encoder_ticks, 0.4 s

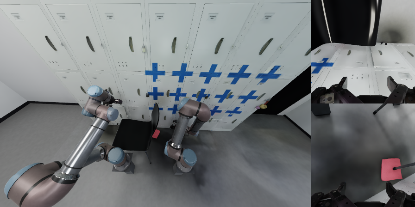R joints 65 -56 138 -165 -74 -5, 412 -265 -125, 1 30 -95, 36 89 29, 88. L joints 71 -126 111 -104 -81 -15, 380 355 446, 51 -1 -86, 2 100 0, 88. Camera -220 -28 1049, 71 1 -71, 2 -100 0
2784,1414,3619,172,1209,1995,88,2857,612,3309,870,1125,1881,88

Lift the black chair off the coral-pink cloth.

2822,1541,3668,48,1202,2063,88,2857,612,3309,870,1125,1881,88
